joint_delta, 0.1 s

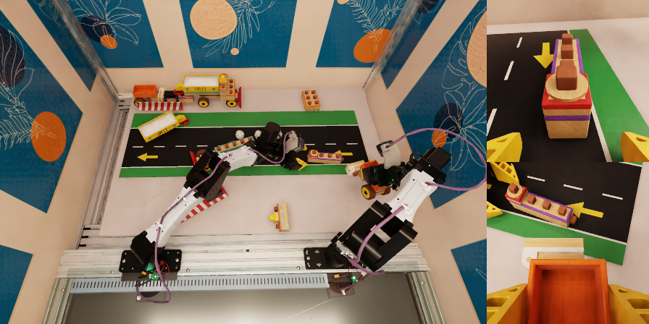R joints -49 72 58 -55 -39 -58, 250 -434 165, 64 21 -74, 29 -96 -2, 52. L joints -45 161 125 12 50 19, 387 -250 24, -11 -96 -27, -99 12 0, 66. Camera -166 -1 943, 50 -1 -87, -1 -100 0

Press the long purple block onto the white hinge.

R500500500500500500459 L493516537490490493499
